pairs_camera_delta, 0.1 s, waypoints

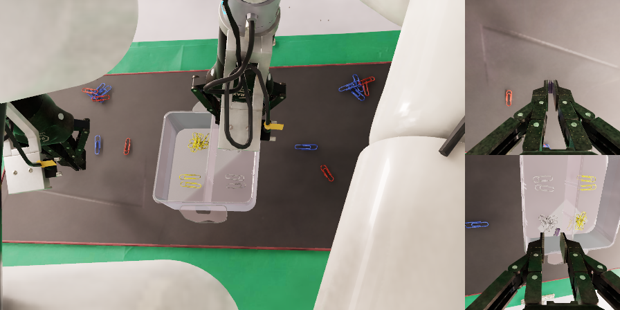R 2 -44 903, -6 41 91, -100 -8 -3, 19. L -229 11 959, 19 43 88, -98 15 14, 6. Camera 865, -17 -42 -89

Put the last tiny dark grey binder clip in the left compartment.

R: position x=+17 y=+10 z=-15 rotation rx=+0.0 ry=-0.5 rz=-0.7 grip=+1 | L: position x=+46 y=-26 z=-27 rotation rx=-1.3 ry=+0.6 rz=-7.6 grip=-6
